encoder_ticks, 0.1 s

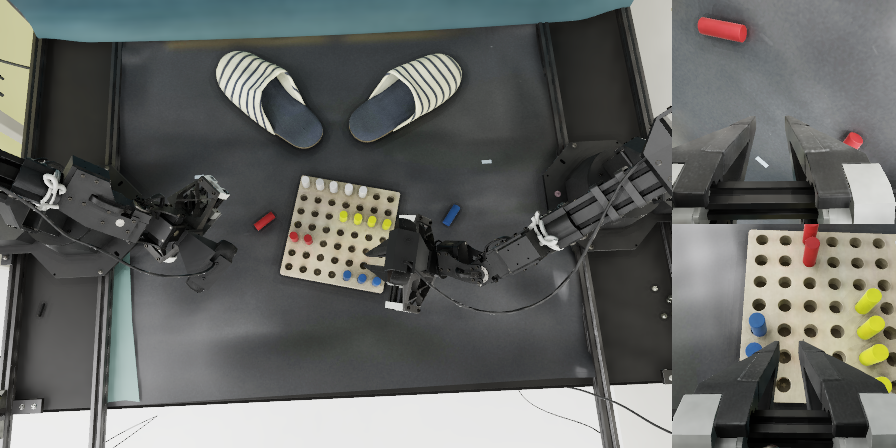R joints 28 12 38 88 -30 -61, -105 -39 71, 19 73 -66, 98 -22 3, 13. L joints -20 -16 59 27 41 8, -18 233 66, 22 -25 -94, -63 70 -33, 20. Camera -219 23 875, 22 -1 -98, -5 -100 0
2362,2180,2486,3054,1704,1358,13,1823,1862,2721,2360,2513,2143,20

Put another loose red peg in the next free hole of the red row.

2354,2167,2511,3049,1715,1390,5,1717,1917,2668,2292,2751,2272,26
